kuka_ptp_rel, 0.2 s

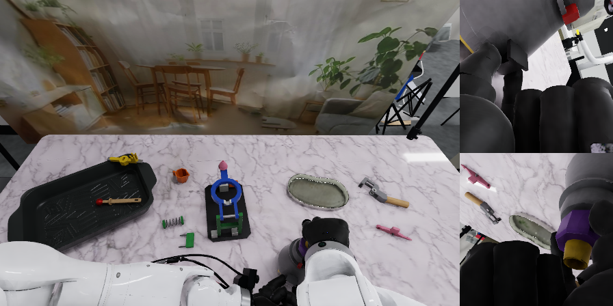R joints -86 -37 37 -136 -107 51 76, 322 -208 141, 6 4 -100, -89 45 -3, 38, tips -21 -123 188, -9 -179 199, -24 -135 99, -2 -129 88, 10 -129 84. L joints 44 -71 20 -83 157 14 8, 276 -164 26, 74 -45 -50, -52 -86 0, 14, tips -6 143 195, 2 159 183, -23 135 90, -9 132 79, 7 126 76. Camera 96 -11 705, 68 0 -73, 0 -100 1

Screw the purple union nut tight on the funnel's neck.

R: PTP_REL {A1 -2.42, A2 -6.49, A3 2.50, A4 1.59, A5 -10.49, A6 -1.55, A7 8.37}
R: GRIP(26.4)
L: GRIP(0.7)
